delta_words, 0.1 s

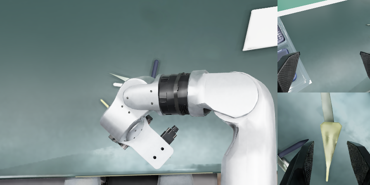R 11 665 10, 12 99 -11, -67 0 -74, 43. L -285 527 12, 29 59 76, 94 -1 -35, 82. Camera 707, 3 99 14, 100 -3 0

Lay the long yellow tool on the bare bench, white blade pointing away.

R right 2 down 1 near 4 tipnear 1 close 1 L right 0
